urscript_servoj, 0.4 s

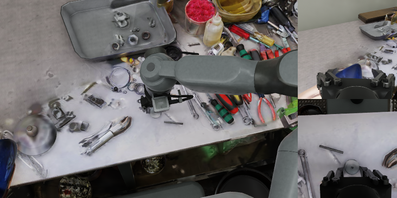R joints -143 -60 88 92 -6 24 -61, 462 -90 14, 0 0 -100, 2 100 0, 41. L joints 134 -49 -113 -122 -52 33 48, 303 456 253, 77 -30 -56, -38 -93 -2, 89. Camera 91 14 1166, 34 -7 -94, -22 -98 0
servoj([-2.4961, -1.0558, 1.5307, 1.6091, -0.1134, 0.4268, -1.0610]) # right
rq_move(139) # right
servoj([2.3331, -0.8491, -1.9653, -2.1342, -0.9058, 0.5818, 0.8441]) # left
rq_move(0) # left

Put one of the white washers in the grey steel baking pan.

servoj([-2.4173, -1.0355, 1.5611, 1.5781, -0.0250, 0.4501, -1.1218]) # right
rq_move(255) # right
